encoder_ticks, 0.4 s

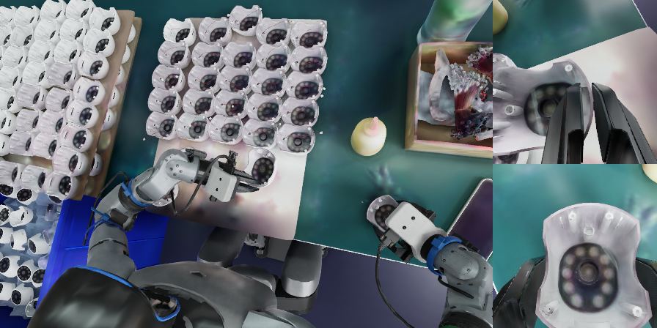R joints 6 -91 34 12 58 -26 50, 191 -284 38, 38 57 -72, 84 -54 2, 61. L joints -39 46 -36 -30 -12 35 -60, 210 -20 76, -5 -79 -61, -95 24 -23, 8. Camera 168 -186 709, 12 29 -95, 17 -95 -27
2119,1010,2438,2190,2703,1747,2616,61,1606,2572,1633,1707,1913,2452,1362,8

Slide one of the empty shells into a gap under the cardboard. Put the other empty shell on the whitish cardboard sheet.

2128,989,2437,2142,2703,1763,2568,20,1672,2625,1708,1650,1882,2453,1376,0
